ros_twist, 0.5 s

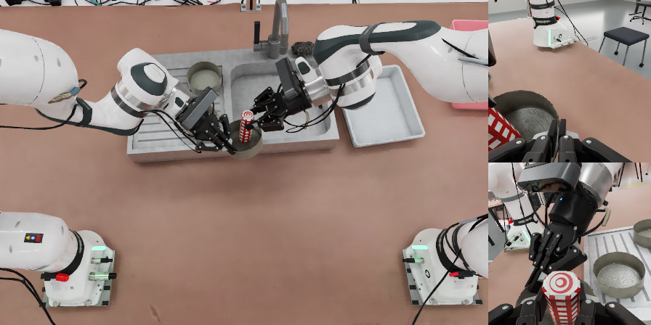R 337 27 236, -22 87 -43, 97 15 -20, 38. L 266 74 196, -48 -71 -52, -83 56 0, 7. Camera -99 33 1037, 36 1 -93, 0 -100 -1

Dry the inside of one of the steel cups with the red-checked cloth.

right_twist: {linear: {x: -0.002, y: 0.060, z: -0.010}, angular: {x: -0.01, y: 0.00, z: 0.00}}
right_gripper: {position: 0.000}
left_twist: {linear: {x: -0.001, y: 0.000, z: 0.000}, angular: {x: 0.00, y: 0.00, z: 0.00}}
left_gripper: {position: 0.000}
